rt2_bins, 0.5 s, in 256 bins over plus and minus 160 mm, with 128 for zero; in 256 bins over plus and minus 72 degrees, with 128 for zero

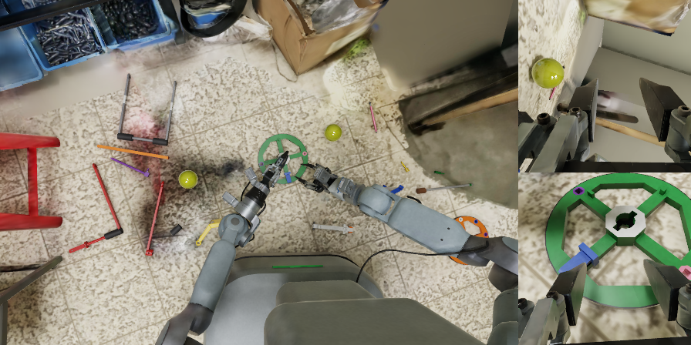R 346 -46 50, 35 62 -70, 88 -48 2, 51. L 391 27 168, 80 -59 -10, 25 18 95, 35. Camera 293 200 1105, 5 -9 -100, -1 -100 9

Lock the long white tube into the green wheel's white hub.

0 44 68 135 126 127 145 128 128 128 128 128 128 128 166
